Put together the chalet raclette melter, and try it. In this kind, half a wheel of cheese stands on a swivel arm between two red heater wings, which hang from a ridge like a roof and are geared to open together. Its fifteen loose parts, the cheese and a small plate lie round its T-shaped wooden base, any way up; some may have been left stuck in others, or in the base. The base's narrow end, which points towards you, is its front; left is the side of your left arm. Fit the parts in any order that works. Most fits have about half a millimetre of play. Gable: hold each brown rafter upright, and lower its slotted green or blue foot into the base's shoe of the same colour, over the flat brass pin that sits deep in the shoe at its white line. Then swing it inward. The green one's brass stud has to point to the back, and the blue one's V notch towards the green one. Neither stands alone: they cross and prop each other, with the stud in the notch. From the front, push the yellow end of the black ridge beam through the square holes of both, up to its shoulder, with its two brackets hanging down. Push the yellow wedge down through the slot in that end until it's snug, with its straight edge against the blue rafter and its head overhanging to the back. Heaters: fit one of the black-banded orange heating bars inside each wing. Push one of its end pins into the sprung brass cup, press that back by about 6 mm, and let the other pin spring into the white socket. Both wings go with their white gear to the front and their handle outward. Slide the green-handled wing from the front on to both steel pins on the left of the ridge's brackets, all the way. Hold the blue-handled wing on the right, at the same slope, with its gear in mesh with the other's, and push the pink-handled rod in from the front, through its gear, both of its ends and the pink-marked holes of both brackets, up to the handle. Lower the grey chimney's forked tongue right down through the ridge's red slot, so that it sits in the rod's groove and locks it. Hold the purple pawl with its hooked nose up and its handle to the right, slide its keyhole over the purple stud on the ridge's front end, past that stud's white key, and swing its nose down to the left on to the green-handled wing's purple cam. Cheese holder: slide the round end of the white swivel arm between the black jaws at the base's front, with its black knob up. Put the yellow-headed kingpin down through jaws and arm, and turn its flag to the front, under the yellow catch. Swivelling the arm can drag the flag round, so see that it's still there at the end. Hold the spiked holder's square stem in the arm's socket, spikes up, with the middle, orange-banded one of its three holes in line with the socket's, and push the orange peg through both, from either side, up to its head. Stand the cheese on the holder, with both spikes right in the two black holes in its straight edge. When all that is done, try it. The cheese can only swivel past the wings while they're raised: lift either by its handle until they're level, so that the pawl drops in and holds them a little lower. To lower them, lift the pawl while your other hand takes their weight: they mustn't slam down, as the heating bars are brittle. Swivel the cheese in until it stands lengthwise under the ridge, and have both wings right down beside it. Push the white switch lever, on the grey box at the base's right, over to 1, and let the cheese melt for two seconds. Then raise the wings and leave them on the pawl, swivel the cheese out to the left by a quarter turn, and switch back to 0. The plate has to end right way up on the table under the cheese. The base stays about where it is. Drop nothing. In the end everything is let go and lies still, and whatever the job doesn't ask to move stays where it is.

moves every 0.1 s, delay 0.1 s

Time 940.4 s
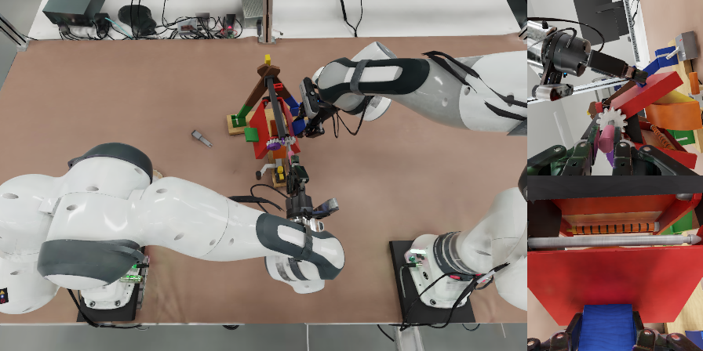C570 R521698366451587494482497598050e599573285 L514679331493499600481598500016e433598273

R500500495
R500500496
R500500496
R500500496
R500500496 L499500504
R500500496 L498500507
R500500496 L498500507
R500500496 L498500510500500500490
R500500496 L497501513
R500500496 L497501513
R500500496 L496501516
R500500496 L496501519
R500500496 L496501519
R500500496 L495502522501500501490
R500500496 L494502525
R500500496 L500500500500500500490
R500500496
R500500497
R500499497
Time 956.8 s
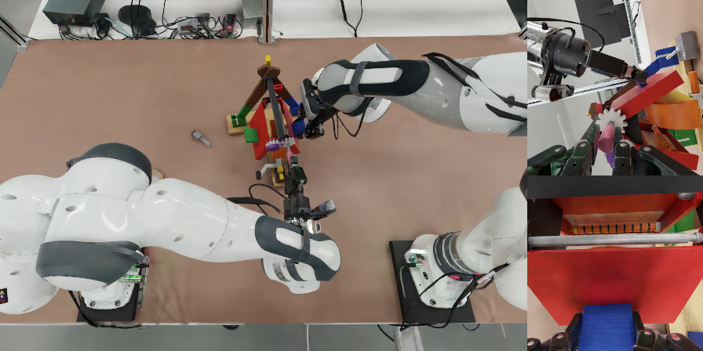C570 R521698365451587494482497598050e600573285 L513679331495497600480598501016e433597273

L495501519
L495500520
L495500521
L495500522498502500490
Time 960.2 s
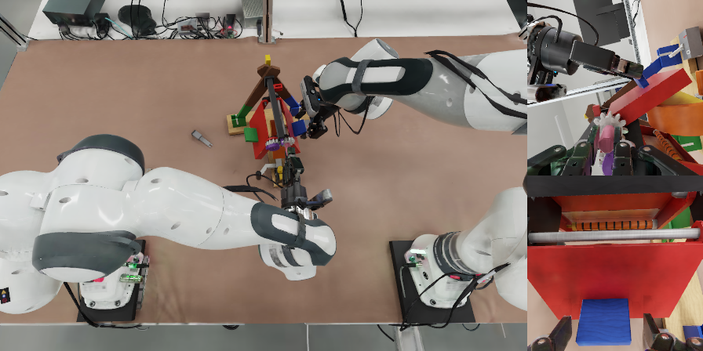C570 R523696367452588495483497598073e601572285 L512679339495498600481598501016e431596276

R513477494 L498500507
R512481492 L498500507
R511484492 L498500507
R510485492 L498500507
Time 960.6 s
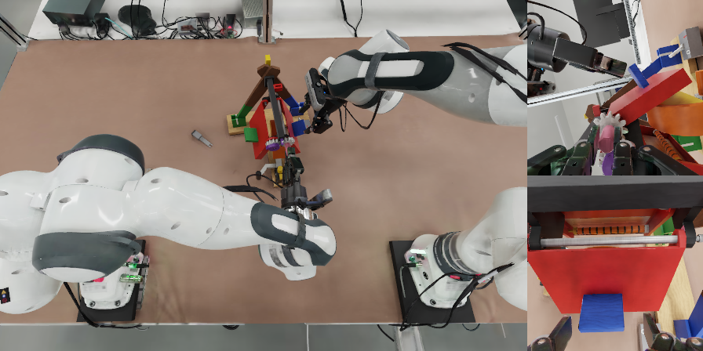C570 R525691368452587496483496599073e606570284 L512679339495498600481598501016e431596276

R510485492 L498500507
R509487492 L498500507
R507489492 L498500507
R506492492 L498500507
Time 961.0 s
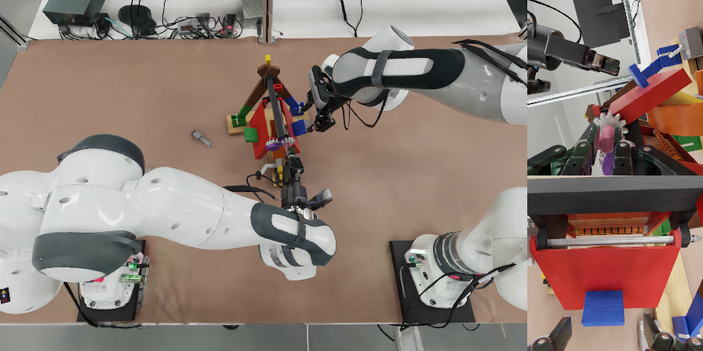C570 R527688368452588496483496599073e608569284 L512679339495498600481598501016e431596276

R505493493 L498500507
R505494493 L498500507
R505494493 L498500507
R505494493 L498500507
R505494493 L498499507500500500490
R505493493 L497499506500498499490
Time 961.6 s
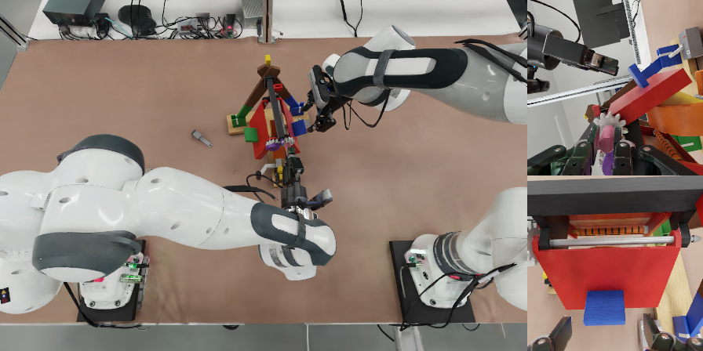C570 R527688368452587495483496599073e609569283 L512679339495498600481598501016e431596276

R504493494 L497500506
R503494496 L497500507
R502496497 L497500507
R501498497 L497500507
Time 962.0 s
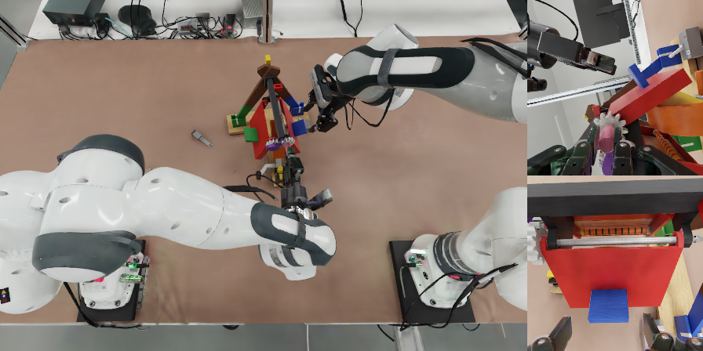C570 R528687367451587494483497598073e611569283 L512679339495498600481598501016e431596276

R501499498 L497500507
R501499498 L497500507
R501498499 L497500507
R501498499 L497500507
R501498499 L497500507
R501498499 L497500507
R501498499 L497500507
R501498499 L497500507
R500498499 L497500507
L497500507
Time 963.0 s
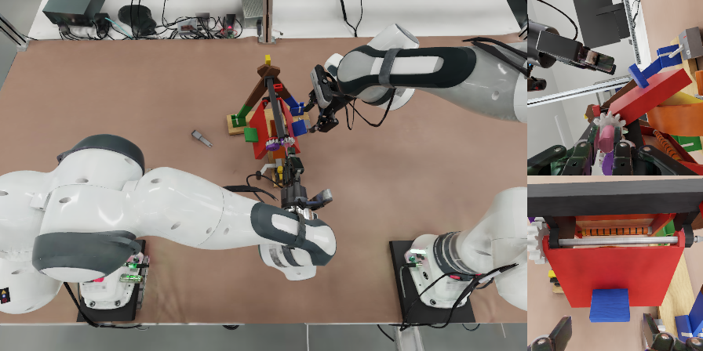C570 R528687367451587494482497598073e611568283 L512679339495498600481598501016e431596276

L497500507
L497500507
L497500507
L497500507
L497500507
L497500507
L498499505
L499499503500500500490
L499499503500500500522
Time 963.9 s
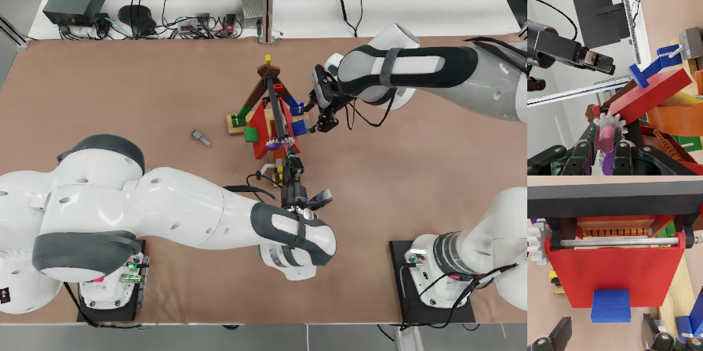C570 R528686366451587494482497598073e611568283 L512679339495498600481598501016e431596276

L499499503500500500522
L499499503500500500522
L500499502500500500513
L502498498
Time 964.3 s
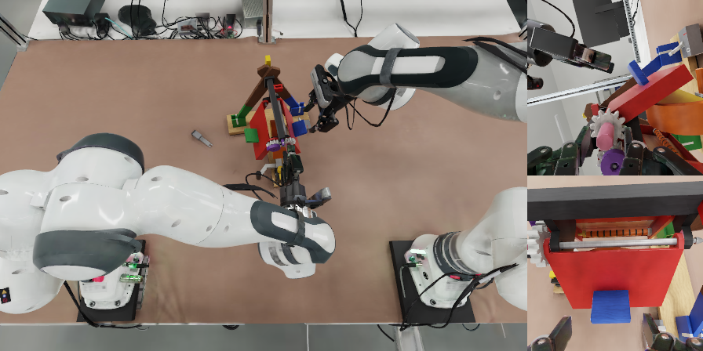C570 R528686366451587494482497598073e611568283 L511680340494498600480598500037e431596276

L504497495
L505497494
L505497494
L505497494
L505497494
L505497494
L505497489
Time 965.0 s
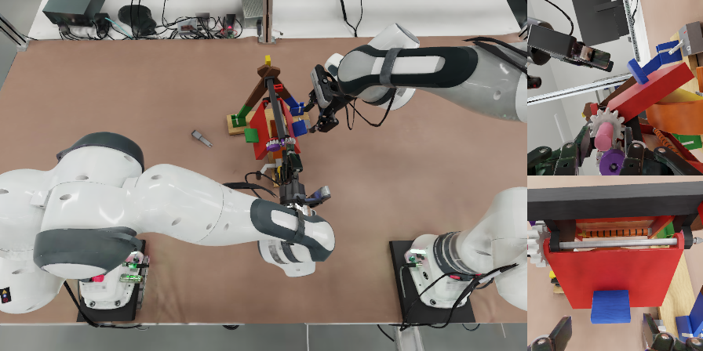C570 R528686366451587494482497598073e611568283 L510680340494499600480598500038e431596277

L504497484
L504497476
L502497470
L500496464
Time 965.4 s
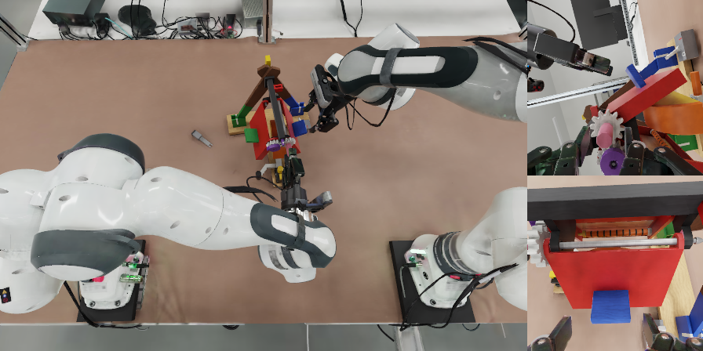C570 R528686366451587494482497598073e611568283 L512680336497500600481598499038e431595276

L498498461
L496499471502497500500
L495500483502497500500
R512496504499500502500 L480505492499493504512
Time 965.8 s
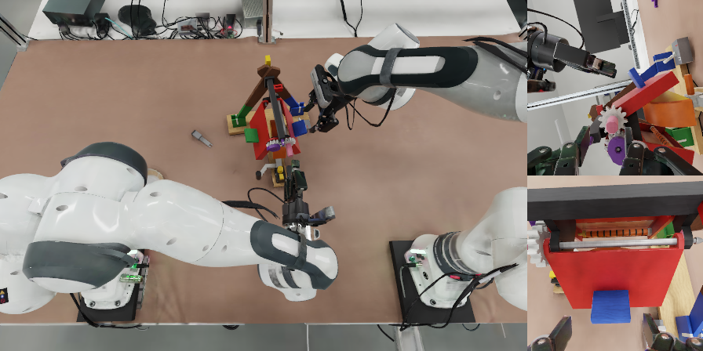C570 R528686366451587494482497598073e612568283 L514679326499499600481598501038e432595272

R523492508498500503500 L465509496495490508512
R534486511497499505500 L454511496493489512511
R541481511497498506500 L448508496492489514500
R542478511498498507500 L448504496491489514500
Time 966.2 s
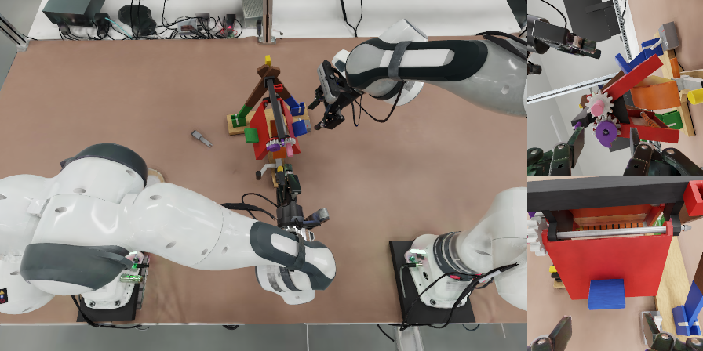C570 R534685369450586493484499599073e614568283 L506683325491503600475597495050e431595272

R542477509499498507500 L447503498490489514500
R541476507500497506500 L448503499489490515500
R539478505501497505500 L451505500489490514500
R540478505502497504500 L452508501488491514500
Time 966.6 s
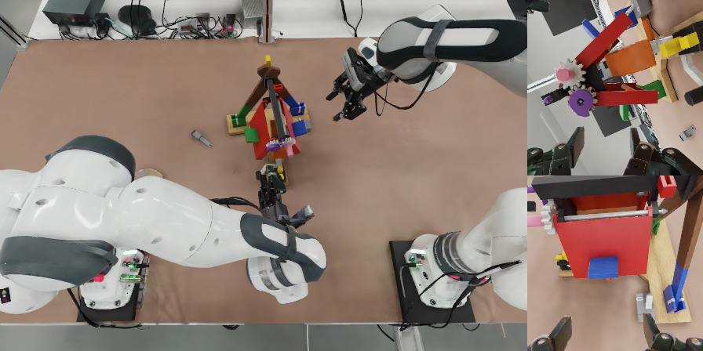C570 R547679373446584491484500599073e623566282 L492686324480510598464592483050e428591273

R541479504503497504500 L453511501487491514500
R540479503503497503500 L455511500486492513500
R542480502503498503500 L456511500485492512500
R543481501503498502500 L456511499485492512500
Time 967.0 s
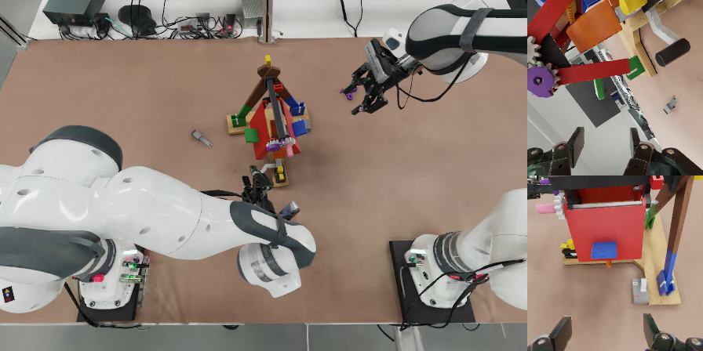C570 R560674375445583492483498599073e633565280 L479690325470517594455584470050e424587276

R543483500503498501500 L457510499485492512500
R544486498 L457510498485492511500
R545488497502499499500 L457511497484492511500
R544489497 L458510496484492510500
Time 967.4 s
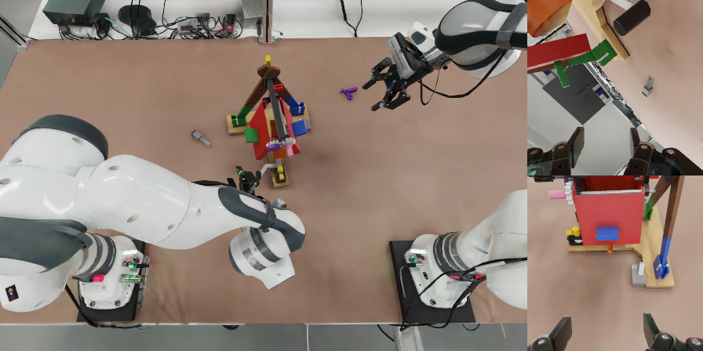C570 R574670376446584493482496598073e642565276 L467694326460525588450574456050e420584278

R544492495501500497500 L458510495483493510500
R544494493500500497500 L458509494482493509500
R543496492500501496500 L460509494483493509500
R529496494 L458509493481493509500
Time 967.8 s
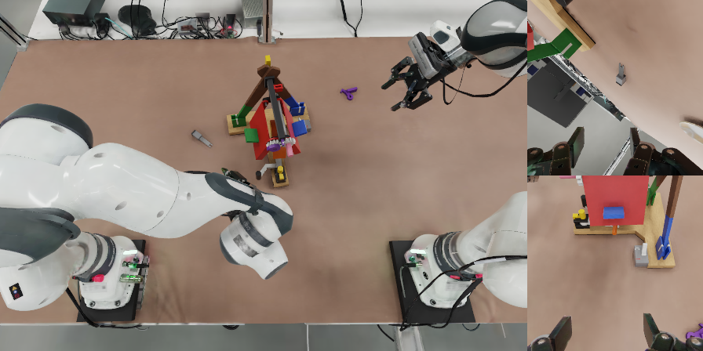C570 R588670375450586494481496598073e648566272 L455699325451534580447562442050e416582280

R515495496 L455511492480492509500
R504495498 L463508493482494507500
R500496499 L462508492481494506500
R500496500 L460509490479493506500
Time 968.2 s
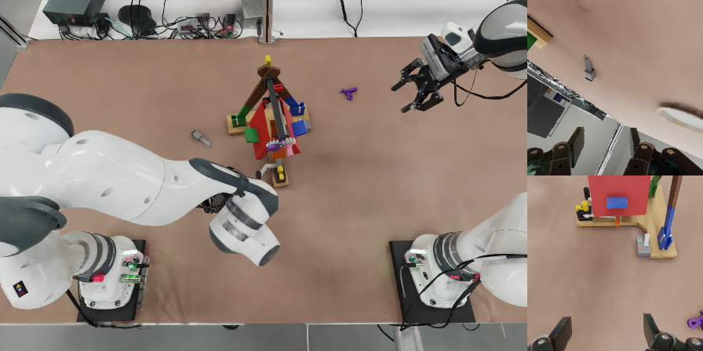C570 R593670373451587494482497598073e651566269 L443703324442542570447546429050e412579282

R500496501 L468506490483495505500
R500496501 L465507490481494504500
R500495501 L463509488478494504500
R500495501 L472506490482495503500
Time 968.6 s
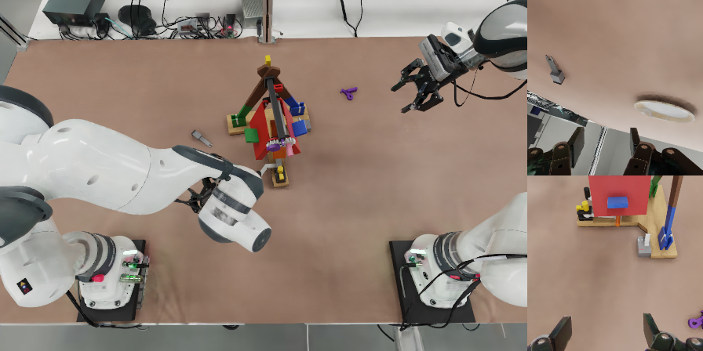C570 R593670373451587494482497598073e651566269 L432708322435550558450530419050e407576283

R500495501 L470505491481495502500
R500495501 L468507489478495501500
R500495501 L465509486474494500500
R500495501 L463509487473494499500
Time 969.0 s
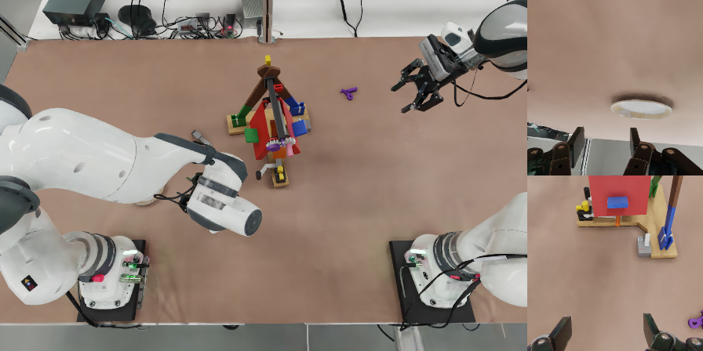C570 R593670373451587494482497598073e651566269 L423712320431557543454511412050e402574285

R501496501 L465509489473493497500
R501497501 L468508490473494496500
R502498501 L473508492473494494500
R501499501 L476507492473494492500
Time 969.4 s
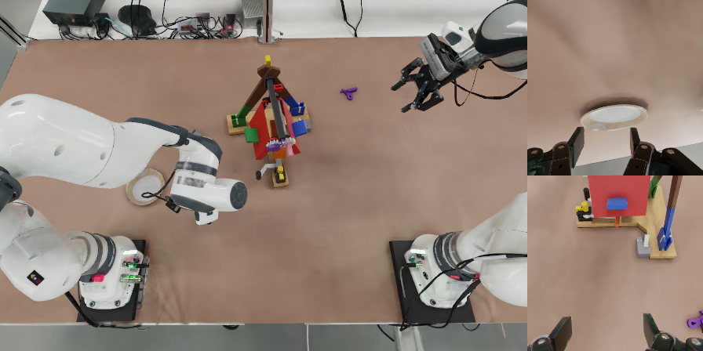C570 R593669373451587494482496598073e651566268 L412716317429567521461487409050e396571285

L480507494474495490500
L483506496475495488500
L486505499476495486500
L489504501477495485500
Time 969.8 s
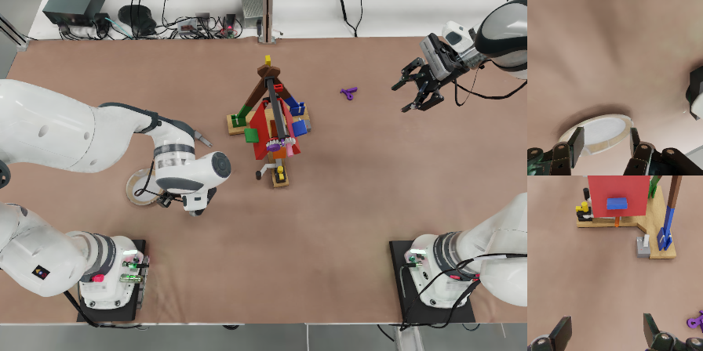C570 R593669373451587494482496598073e651566268 L405720315434575498464466413050e390570287

L493503505478496483500
L496502507479496482500
L500501511480496480500
L502500515482496479500
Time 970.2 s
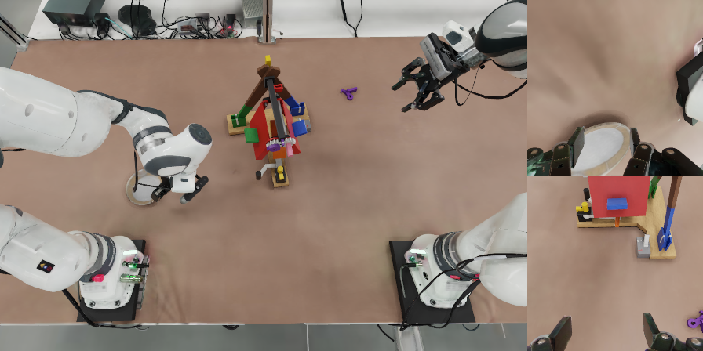C570 R593669373451587494482496598073e651566268 L401723316446581476462452421050e386569289

L506499521484496478500
L509498527485495477500
L512497533486495475500
L514497537488495474500
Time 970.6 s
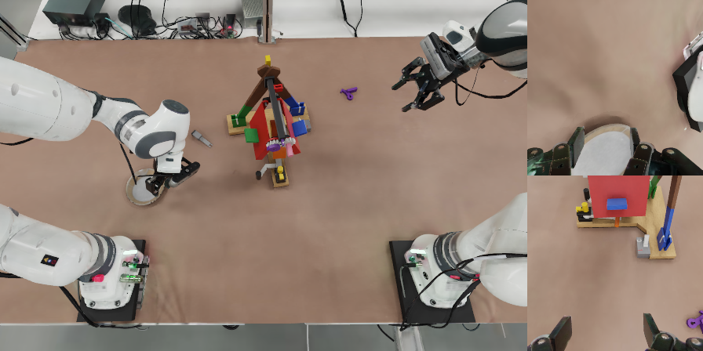C570 R593669373451587494482496598073e651566268 L401723321466585460455448427050e381569292

L516499542489496474500
L517500546490496473500
L518501549491496474500
L518501551492495474500
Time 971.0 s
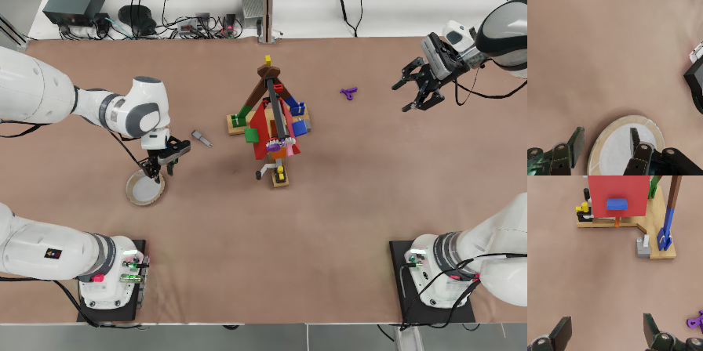C570 R593669373451587494482496598073e651566268 L403721332490587452446455429050e377570295

L515501541494496480500
L515501542495497481500
L516499543496497480500
L516497543497497480500
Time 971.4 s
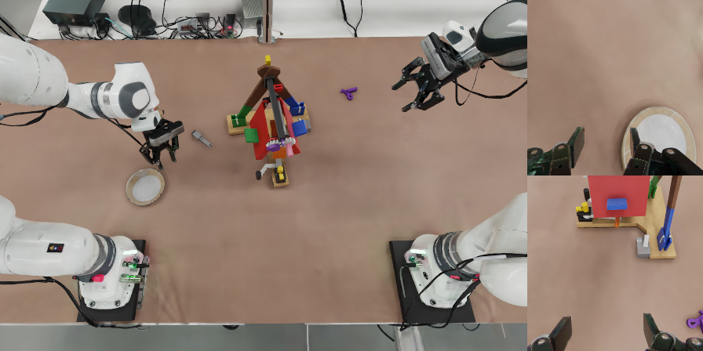C570 R593669373451587494482496598073e651566268 L405721345509586450441464428050e374573303

L514497548498497480500
L513497550499497480500
L513497553500496480500
L513499540499497484500
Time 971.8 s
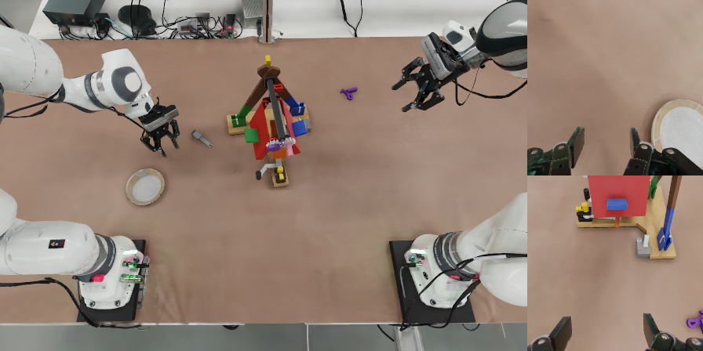C570 R593669373451587494482496598073e651566268 L407720357525584452439476425050e371577309

L513500541500498485500
L516500544501498485500
L518499548502498484500
L516499542501498486500
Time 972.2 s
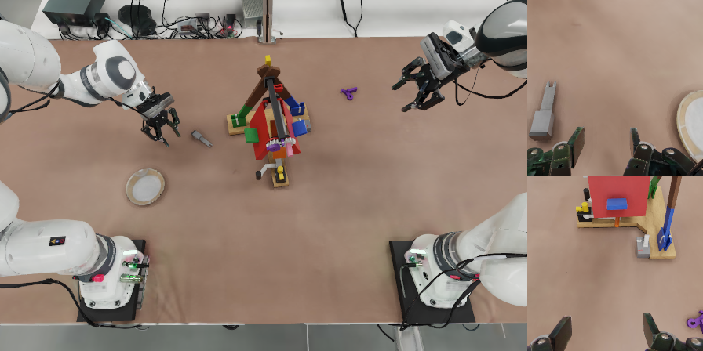C570 R593669373451587494482496598073e651566268 L408720369536582456439485422050e368581314

L515500538501498487500
L514500534500498488500
L514500531500499489500
L514499527500499489500
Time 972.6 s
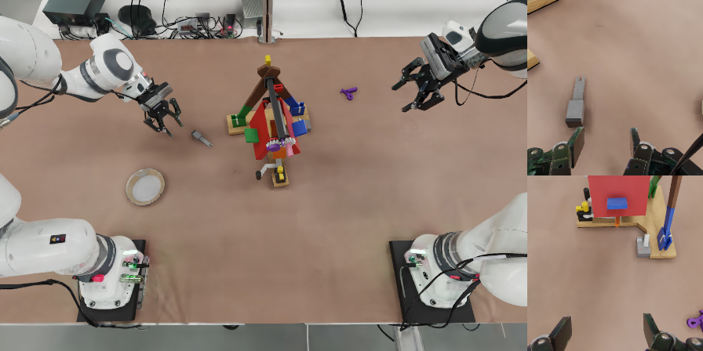C570 R593669373451587494482497598073e651566268 L410720379544580459440492420050e366585319

L513499524500500490500
L513499520500500491500
L512499518500500492500
L512499517500500492500
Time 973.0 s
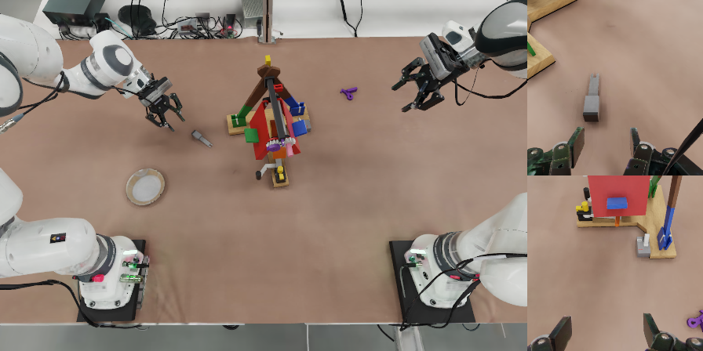C570 R593669373451587494482497598073e651566268 L411720384547579461441495420050e365587322

L511499516500500492500
L510499516499500492500
L510499514499500492500
L509499511499500493500
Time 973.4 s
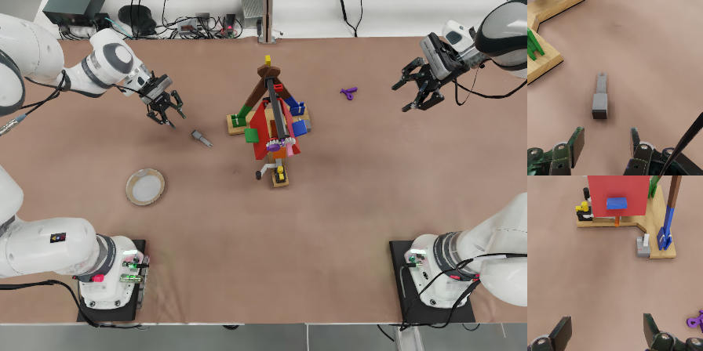C570 R593669373451587494482497598073e651566268 L412720387549578462441497419050e364588323

L509499509499500493500
L509498507499500494500
L509498506499500494500
L509498506499501494500
L509498506499501494500
L509498506499501494500
L508498506499500494500
L508499505499500494500
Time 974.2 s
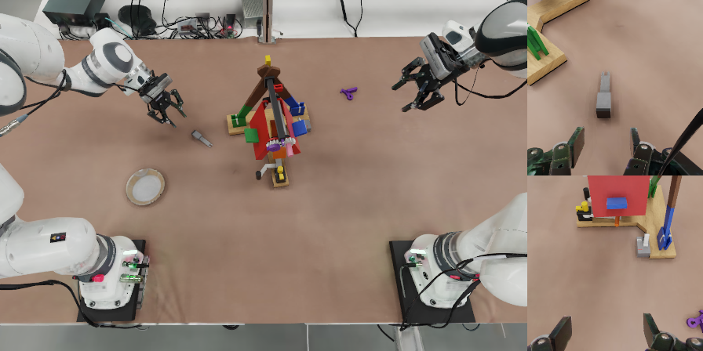C570 R593669373451587494482497598073e651566268 L412720388550578462441499419050e364589324

L506500505499500495500
L506500504499500496500
L506499504499500496500
L506499504499501496500
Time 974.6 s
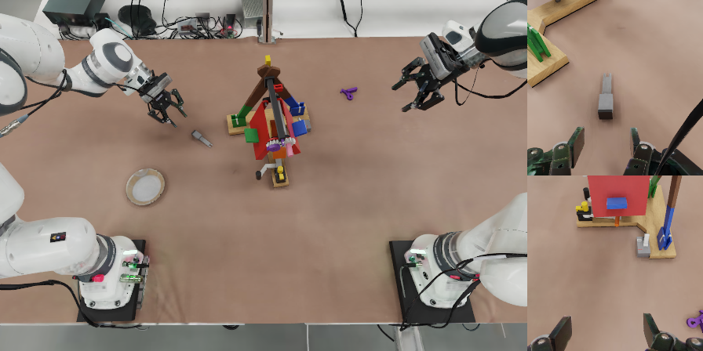C570 R593669373451587494482497598073e651566268 L413720389552577462441499419050e363590324

L505499504499501496500
L505499504499500496500
L505499504499500497500
L505499503499500497500
L505499503499500497500
L505499503499500497500
L505499503499500497500
L505499503499500497500
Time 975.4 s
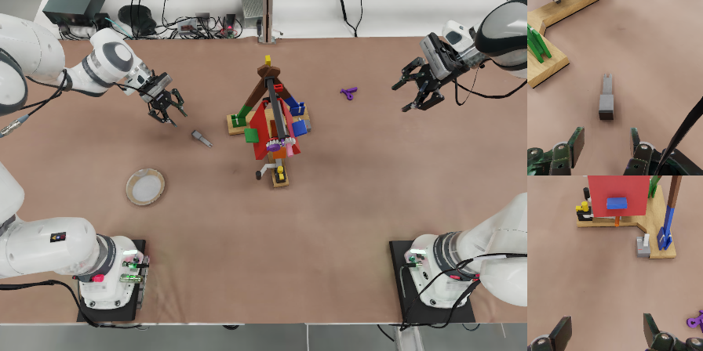C570 R593669373451587494482497598073e651566268 L413720389552576462441499419050e363590325

L504500503
L502500503
L501501502
hold
